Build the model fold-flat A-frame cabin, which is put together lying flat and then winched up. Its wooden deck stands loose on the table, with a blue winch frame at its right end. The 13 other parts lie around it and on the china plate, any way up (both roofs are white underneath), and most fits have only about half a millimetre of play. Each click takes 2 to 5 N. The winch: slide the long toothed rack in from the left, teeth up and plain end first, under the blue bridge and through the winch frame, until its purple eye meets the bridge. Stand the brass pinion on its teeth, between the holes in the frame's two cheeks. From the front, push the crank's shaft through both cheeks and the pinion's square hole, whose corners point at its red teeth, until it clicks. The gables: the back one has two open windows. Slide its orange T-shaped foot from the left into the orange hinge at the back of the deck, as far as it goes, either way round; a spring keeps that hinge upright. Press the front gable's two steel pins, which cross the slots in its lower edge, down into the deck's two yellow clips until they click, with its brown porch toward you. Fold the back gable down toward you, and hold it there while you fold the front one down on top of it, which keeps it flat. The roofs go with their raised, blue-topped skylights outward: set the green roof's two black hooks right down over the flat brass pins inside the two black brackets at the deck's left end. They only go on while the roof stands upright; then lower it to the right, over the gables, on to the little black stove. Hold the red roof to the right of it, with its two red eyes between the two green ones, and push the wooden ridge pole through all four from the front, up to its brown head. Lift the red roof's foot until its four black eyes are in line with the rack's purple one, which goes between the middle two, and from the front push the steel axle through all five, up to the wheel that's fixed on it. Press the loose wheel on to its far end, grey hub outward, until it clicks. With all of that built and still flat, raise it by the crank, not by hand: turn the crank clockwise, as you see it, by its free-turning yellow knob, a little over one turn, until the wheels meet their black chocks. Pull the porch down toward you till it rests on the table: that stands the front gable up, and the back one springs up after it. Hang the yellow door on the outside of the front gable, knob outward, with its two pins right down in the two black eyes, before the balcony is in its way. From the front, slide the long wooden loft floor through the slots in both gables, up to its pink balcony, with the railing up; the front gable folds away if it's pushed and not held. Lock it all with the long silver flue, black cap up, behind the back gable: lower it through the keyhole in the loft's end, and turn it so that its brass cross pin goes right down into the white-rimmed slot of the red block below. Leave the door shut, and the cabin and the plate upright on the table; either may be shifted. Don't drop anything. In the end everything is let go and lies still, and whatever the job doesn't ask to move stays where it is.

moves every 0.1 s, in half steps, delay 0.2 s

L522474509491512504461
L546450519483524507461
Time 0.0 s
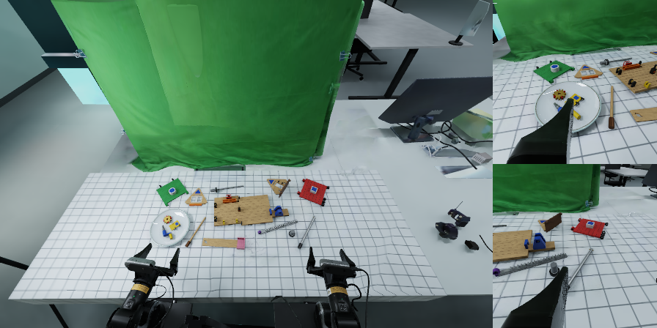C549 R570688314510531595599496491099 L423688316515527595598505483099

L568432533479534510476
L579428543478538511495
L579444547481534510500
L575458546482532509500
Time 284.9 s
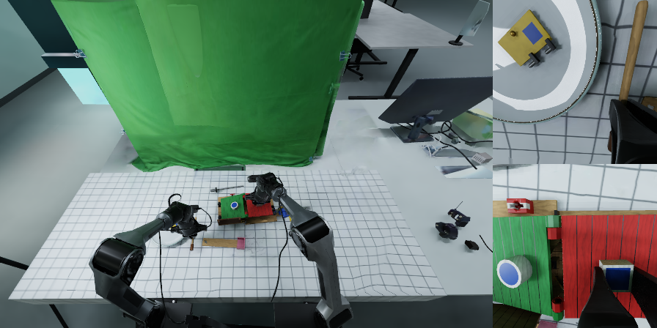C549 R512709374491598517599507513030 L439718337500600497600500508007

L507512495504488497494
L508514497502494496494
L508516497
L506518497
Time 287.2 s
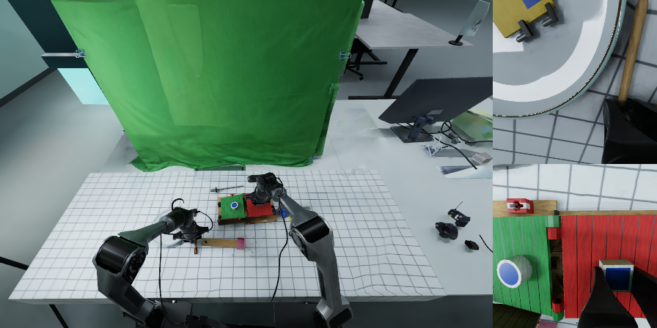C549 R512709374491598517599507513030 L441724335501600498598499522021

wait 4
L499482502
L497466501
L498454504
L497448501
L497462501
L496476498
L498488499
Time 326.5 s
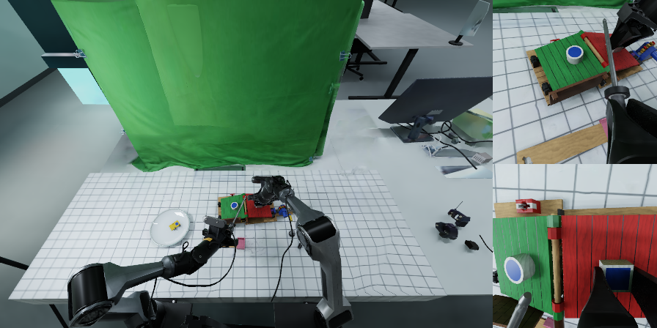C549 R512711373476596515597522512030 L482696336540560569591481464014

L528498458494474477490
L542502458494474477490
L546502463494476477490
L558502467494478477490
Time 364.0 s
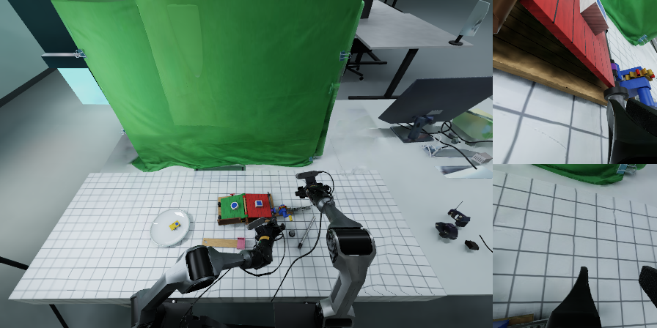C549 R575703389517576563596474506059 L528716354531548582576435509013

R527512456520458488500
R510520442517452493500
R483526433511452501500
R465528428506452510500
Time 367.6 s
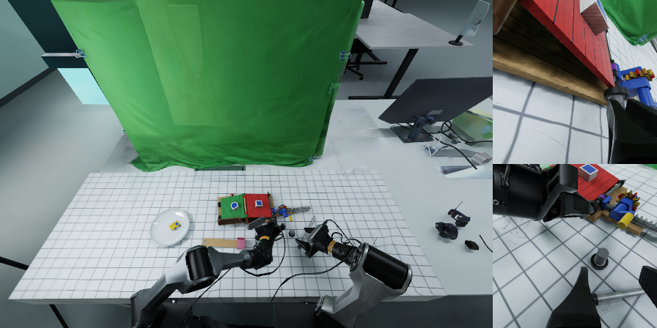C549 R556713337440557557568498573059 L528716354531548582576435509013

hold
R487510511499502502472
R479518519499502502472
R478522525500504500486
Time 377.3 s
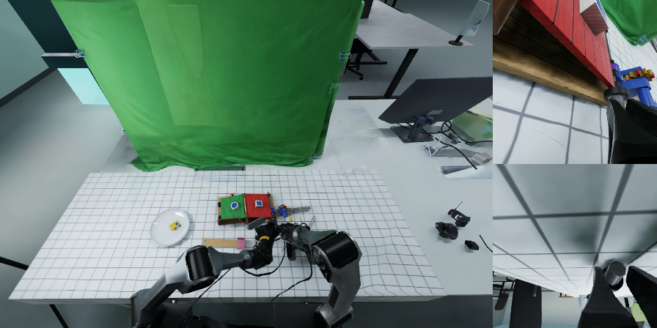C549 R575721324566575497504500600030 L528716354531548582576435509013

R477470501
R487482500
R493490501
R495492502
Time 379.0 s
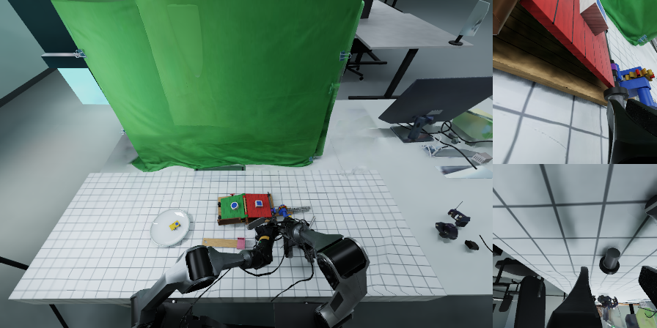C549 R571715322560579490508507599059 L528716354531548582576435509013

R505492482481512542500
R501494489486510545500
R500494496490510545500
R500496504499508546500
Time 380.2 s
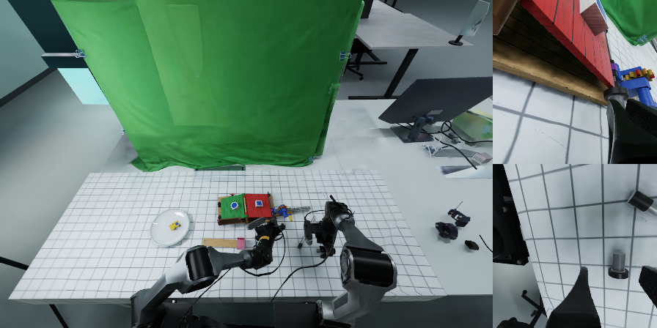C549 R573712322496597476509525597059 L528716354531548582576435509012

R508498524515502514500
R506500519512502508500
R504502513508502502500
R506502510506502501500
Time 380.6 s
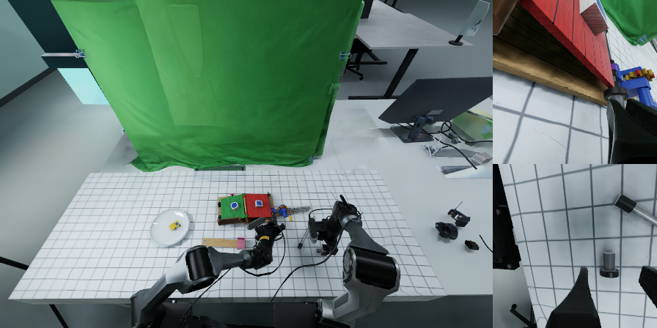C549 R574711324487597482507519598059 L528716354531548582576435509012

R506502510
R504502509
R504502509
R503502506
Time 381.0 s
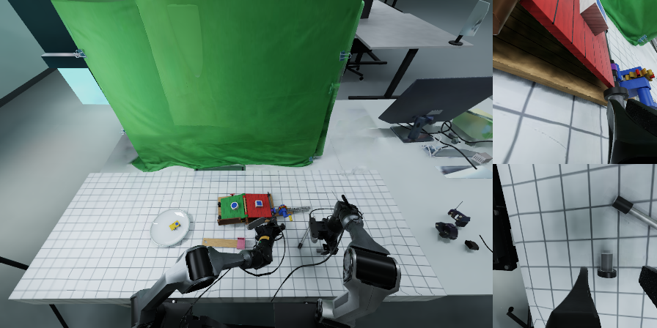C549 R574711325486598483507518598059 L528716354531548582576435509012

R503502504
hold
hold
hold
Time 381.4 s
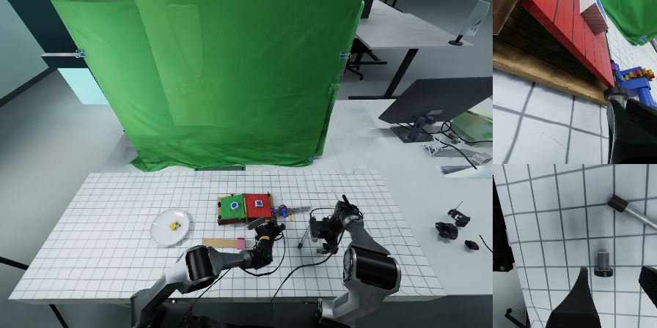C549 R574711326486598485508516598059 L528716354531548582576435509012

hold
R497518496498500499472
R497532494498500499472
R494542490497500501486
R492538489
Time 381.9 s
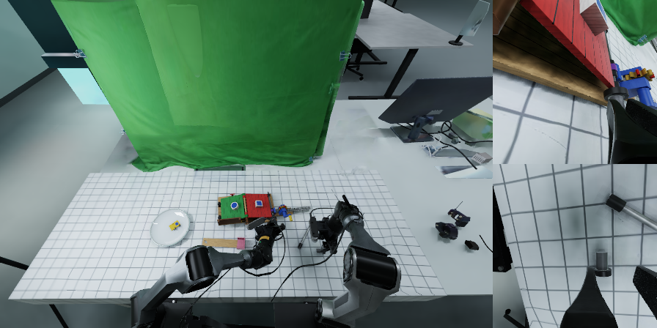C549 R575712326486598486508515598039 L528716354531548582576435509012

R492532489
R492528489
R492528489
R492524489
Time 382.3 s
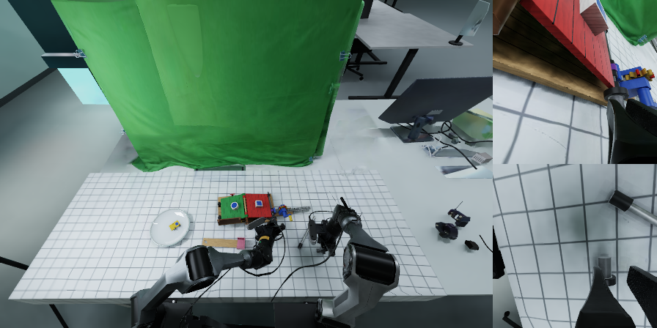C549 R574717326486598486509515598032 L528716354531548582576435509012

R492522489
R492522489
R492524489
R494520490
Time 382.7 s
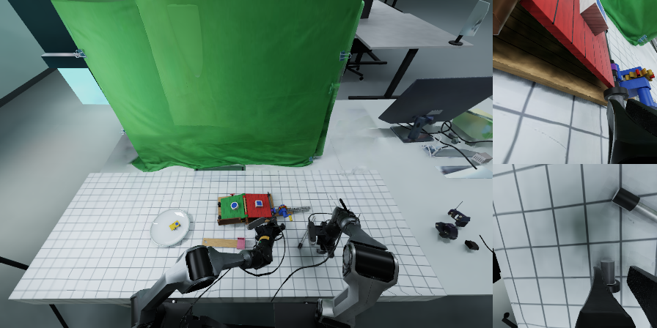C549 R574720325486598487509515598032 L528716354531548582576435509012

R493514492
R493510492
R494508490
R494508490
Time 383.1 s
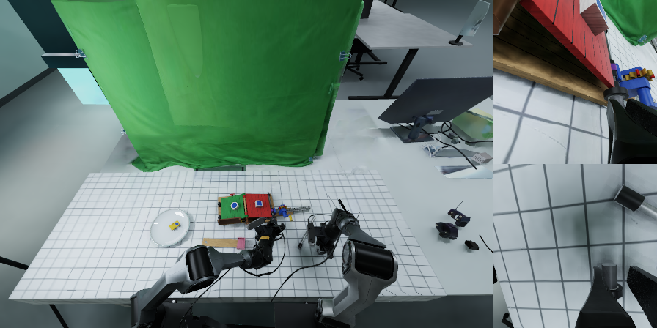C549 R574721325486598487509515598032 L528716354531548582576435509012

R494508490
R495506493
R497504496
hold
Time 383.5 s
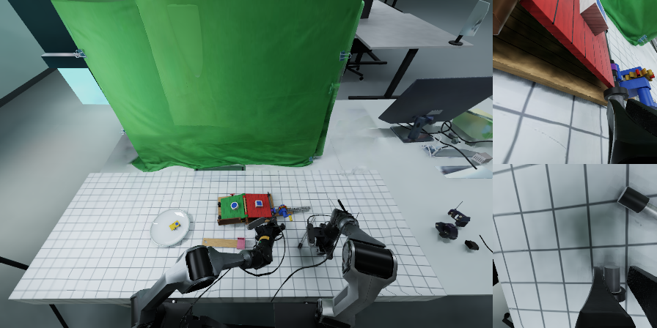C549 R574722324486598485509516598032 L528716354531548582576435509012

hold
hold
hold
R500500500500500500468
R500500500500500500468
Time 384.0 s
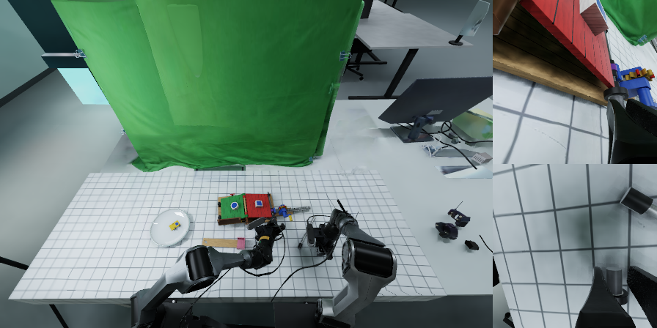C549 R573723324486598485509517598032 L528716354531548582576435509012

R500500500500500500484
R500500500500500500485
R500500500500500500485
R500500500500500500485
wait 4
R502476501
R502454501
R497446528502510496490
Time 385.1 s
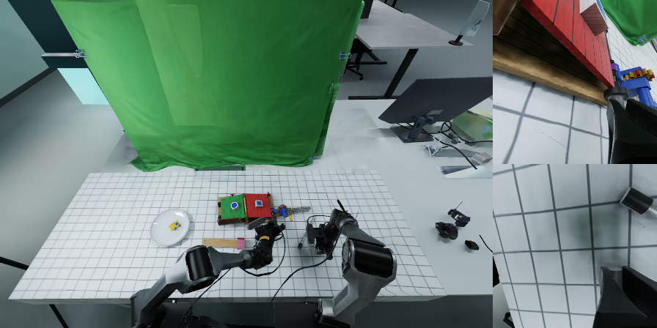C549 R573723324486598485509517598016 L528716354531548582576435509012

R495448554505520496490
R491462574507532495490
R489474582508536497490
R489484573505532498490
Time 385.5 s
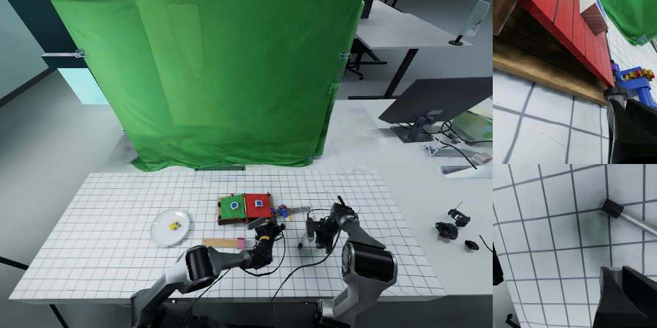C549 R573716329486598487514514598016 L528716354531548582576435509012

R484484575504532500490
R482482578506534501490
R481482571506534501490
R479482572505534503490
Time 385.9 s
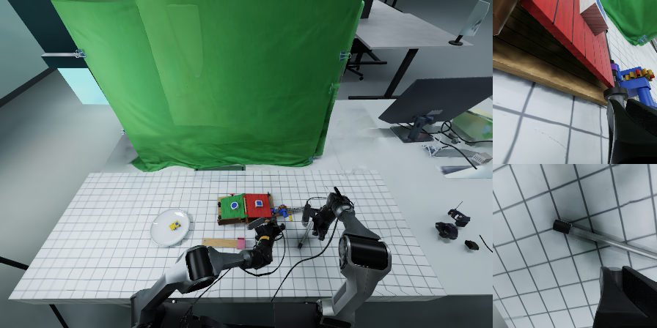C549 R571714342486599494531510595016 L528716354531548582576435509012

R476480578507536504490
R477482571507532504490
R472480571506534505490
R468480576506536505490
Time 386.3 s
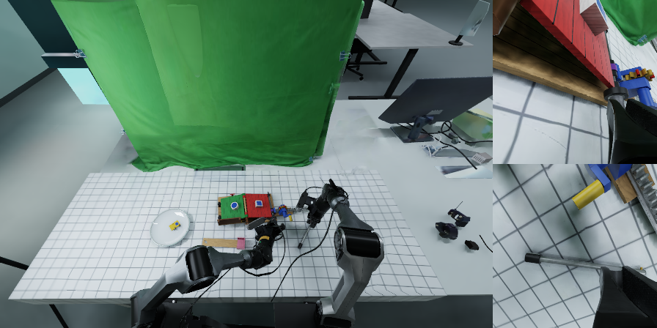C549 R567712354485599500547507588016 L528716354531548582576435509012

R471480569506532505490
R467478568507532508490
R463478571506534510490
R465478563504532509490
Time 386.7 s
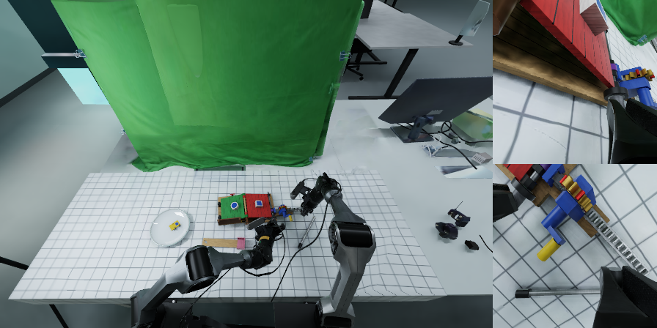C549 R562711366483598507561505579016 L528716354531548582576435509012

R463480564506534510490
R457478566505534512490
R461480559505530512490
R457480561504532513490
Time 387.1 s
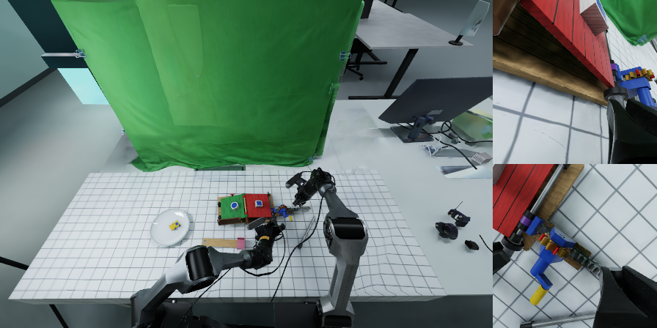C549 R557710377480597513574506567016 L528716354531548582576435509012

R451480565506534514490
R457482557504530513490
R453484557503532515490
R446484557504534518490
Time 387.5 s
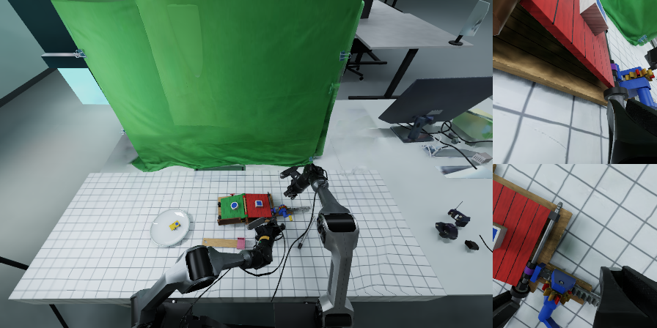C549 R549709387477596518584510554016 L528716354531548582576435509012

R453484548503530515490
R447488547502530517490
R442488556503532520490
R450488549504528518490
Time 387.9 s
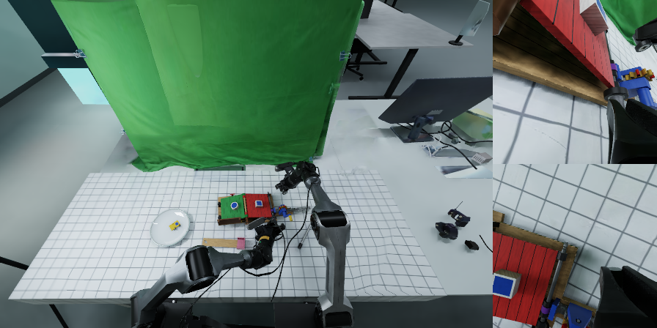C549 R541709394473594522590517540016 L528716354531548582576435509012

R448492548504528518490
R447494547504528518490
R448494548503528520490
R456498538502524517490
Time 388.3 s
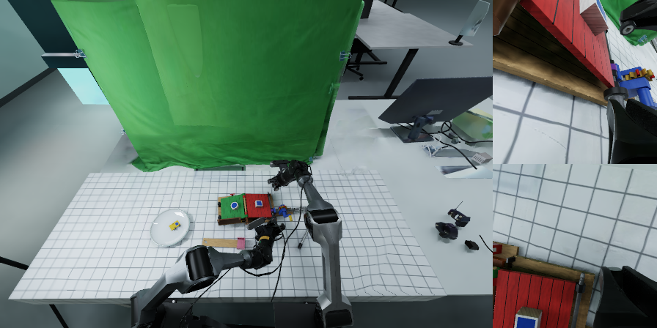C549 R532711401469591526593525526016 L528716354531548582576435509012

R465498529504518513490
R472498524503516511490
R480494521504512509490
R489494517506508505490
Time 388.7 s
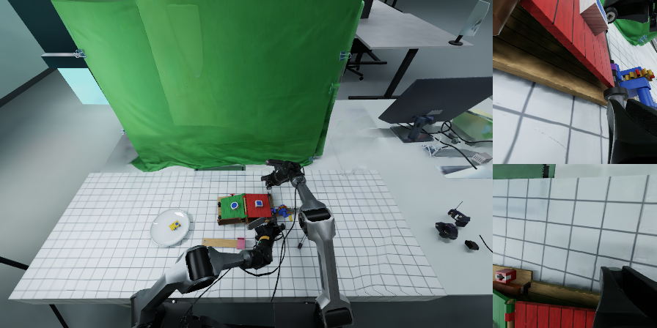C549 R525715404465589528593532515016 L528716354531548582576435509012

R496494512505506503490
R500496509505504503490
R500500504
R500502504504500502490
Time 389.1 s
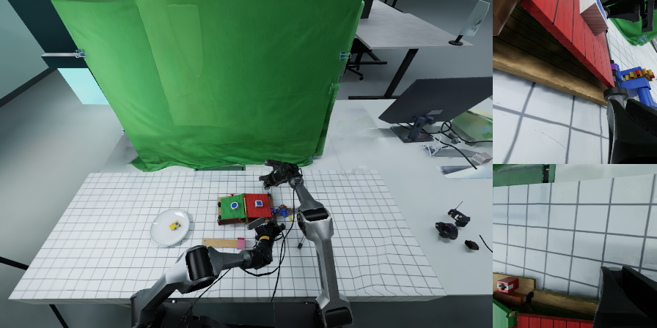C549 R523717405464589529593534512016 L528716354531548582576435509012

R500496504
R501490507
R503488508
R502486510
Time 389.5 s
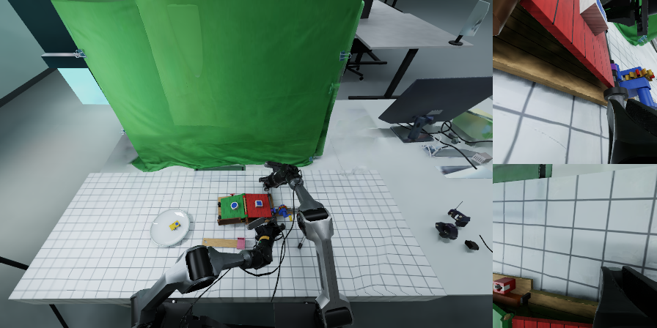C549 R523719405463589528593535512016 L528716354531548582576435509012

R502486510
R502486510
R503486508
R501488507
R502488505
R502490505
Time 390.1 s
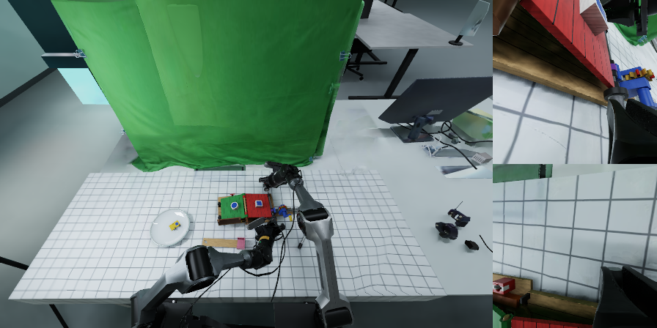C549 R523719405463588529593535512016 L528716354531548582576435509012

R501490503
R501492503
R502494501
hold
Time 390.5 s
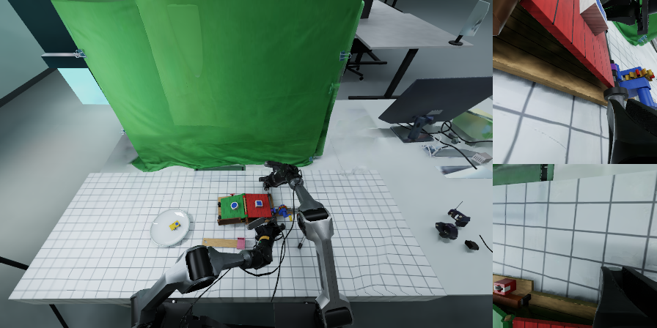C549 R523718406463588530593535512016 L528716354531548582576435509012

hold
hold
hold
hold
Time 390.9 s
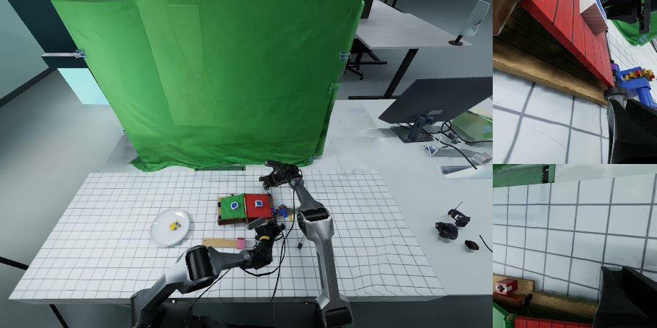C549 R523717406463588530593535512016 L528716354531548582576435509012

R505502496498502499490
R506502489
R506502488
R507506486
R506508483
R504508484
R503506486
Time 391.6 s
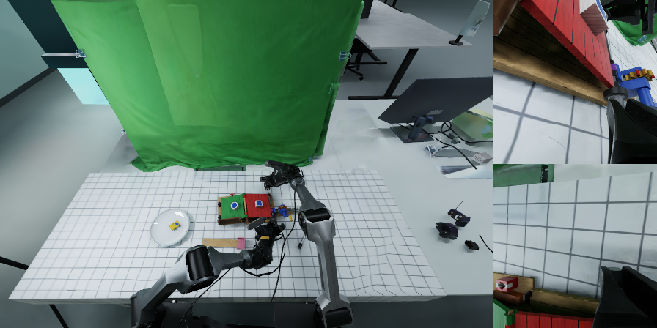C549 R524717404464588531593535512016 L528716354531548582576435509012

R501506489
R501506494
R500508496
R500508496
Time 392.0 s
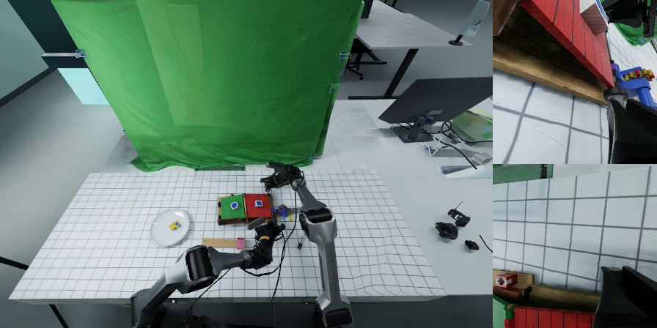C549 R524716403464588531593535512016 L528716354531548582576435509012

R500508496
R500506496
R500506496
R499504497
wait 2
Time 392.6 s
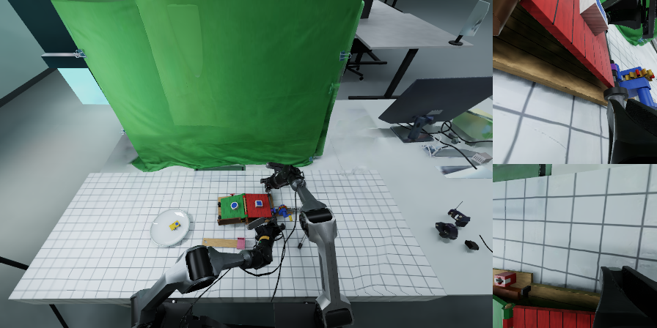C549 R524717402464588530593534511016 L528716354531548582576435509012

hold
R499500497
R500500496
R498500495
R498498495
R498496495
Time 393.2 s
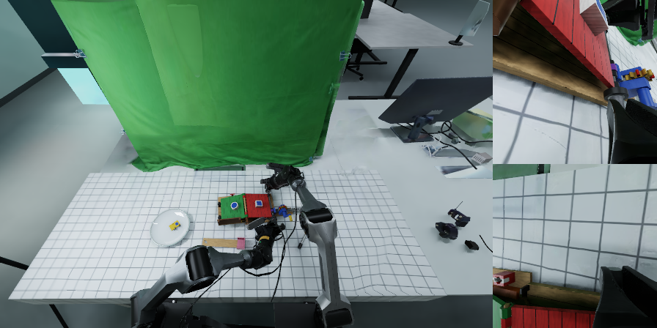C549 R524718402464588530593534511016 L528716354531548582576435509012

R497496494
R497496494
R496498491
R497498489
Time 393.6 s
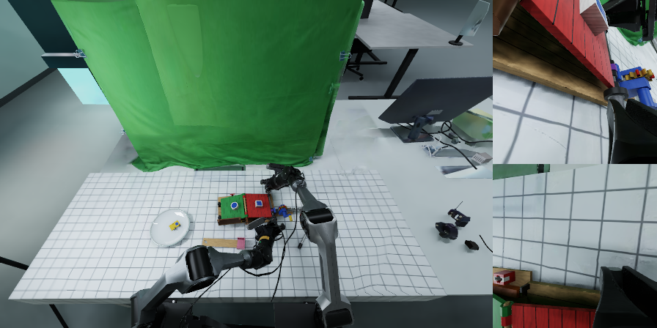C549 R525718401464588530593535511016 L528716354531548582576435509012

R497498489
R499498493
R498498495
R498498495
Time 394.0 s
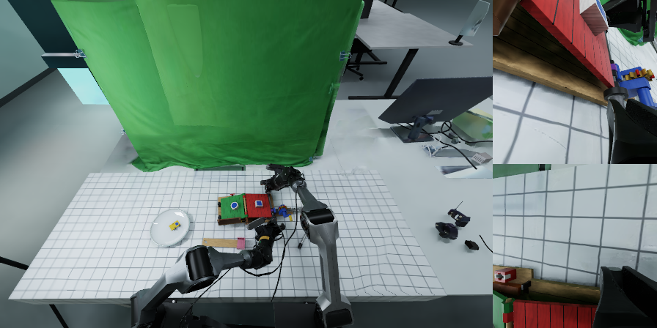C549 R524717400464588530593535511016 L528716354531548582576435509012

R498500495
R498500495
hold
hold
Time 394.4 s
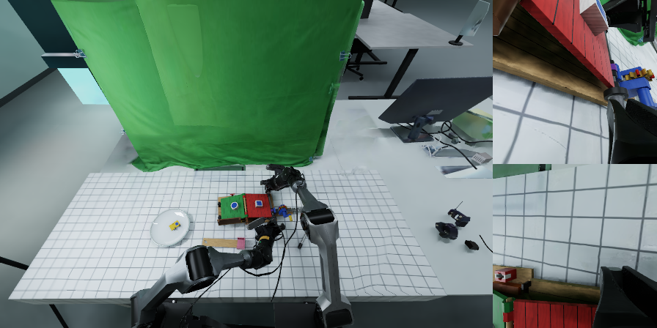C549 R524717400464588531593535511016 L528716354531548582576435509012

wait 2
R500500496 L501500503
R501500494 L499500506
R499500493 L499500506
R501500494 L502502505
R500500496 L501500507
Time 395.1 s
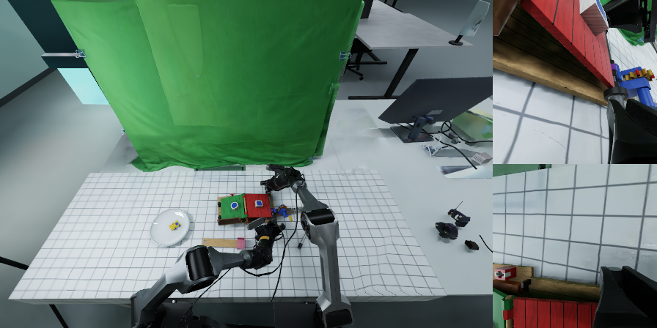C549 R524717399464588530593535511016 L528716354531548582576435509012

R499500493 L500500509
R499502493 L502500510
R500502491 L501500512
R500502491 L500500513
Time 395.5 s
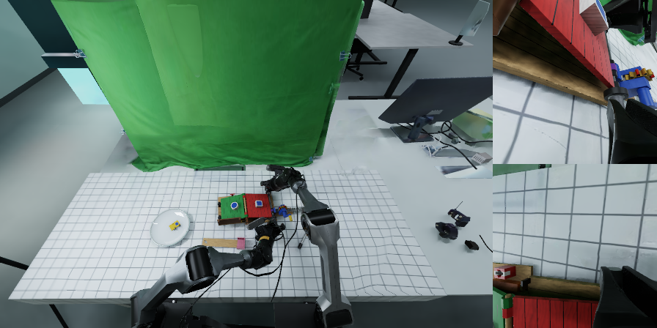C549 R525717399464588531593534511016 L528716354531548582576436508012

R500502491 L500500513
R500502491 L499500515
R500502491 L500500518
R499500493 L499500515
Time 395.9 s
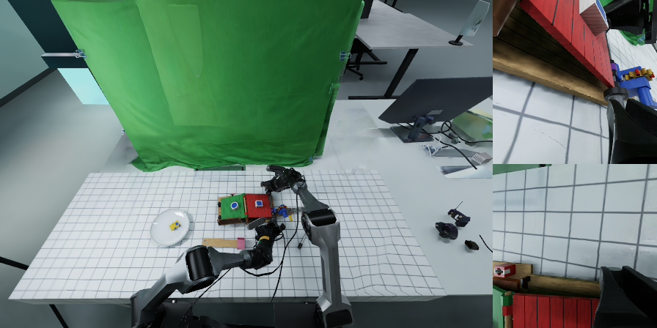C549 R525717398464588531593534511016 L528716354531548582576436508012

R500502496 L500500513
L499500515
L499500515
R500500496 L500500513
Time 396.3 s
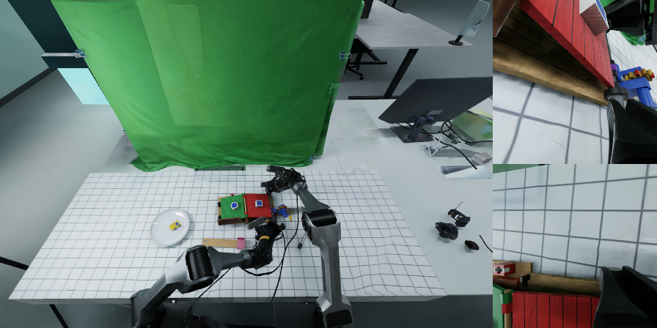C549 R525717398464588532593534512016 L528716355531548582576435508012

R500502496 L498500512
R500502496 L499500511
R500502496 L499500511
R500502496 L499500511
R500502496 L499500511
R500502496 L499500511
R500502496 L499500511
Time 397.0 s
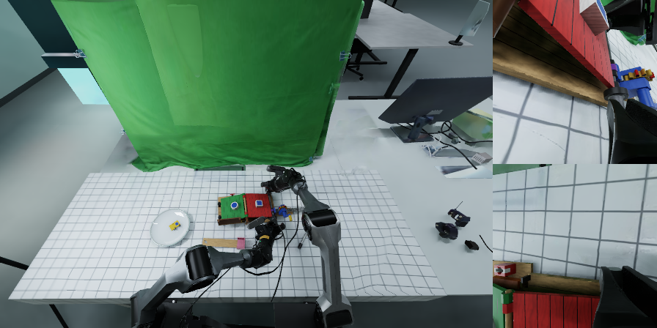C549 R525717398464588532593534511016 L528716355532548582576435509012

L499500511
L498500512
R500502500 L499500506
R500504504 L500500500
R500504504 L499500497
R500502504 L501500494
R500502504 L501500494
R500502504 L500500496
R500502504 L500500496
R500502504 L500500496
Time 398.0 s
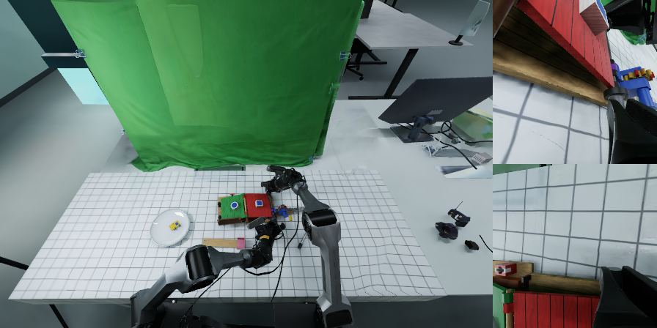C549 R525717398464588532593535511016 L528716355532548582576435508012

R500504504 L500500496
R500504504 L500500496
R500502504 L500500496
L500500496
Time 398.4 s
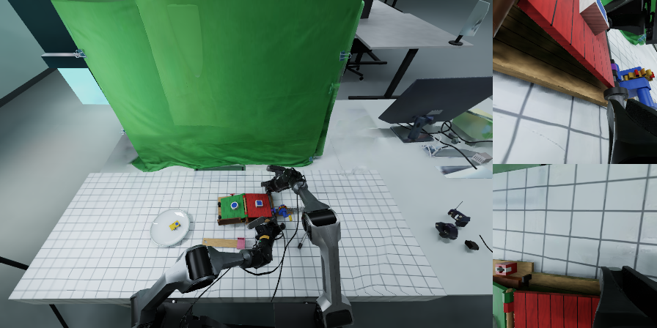C549 R525717398463588531593535512016 L528716355532548582576435509012

L500500496
L500500496
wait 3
R501500503501500498519
R501500503501500498519
R501500503501500498514
R500496504
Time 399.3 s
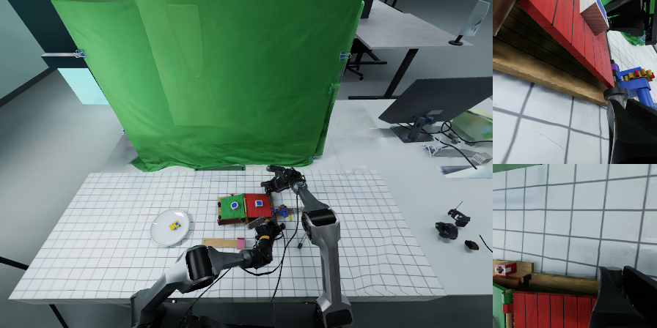C549 R525717397464588530593535511026 L528716355531548582576435509012

R500494504
R500494504
R500494504
R500494504
R501496503
R501496503
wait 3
R511476492
R522454484
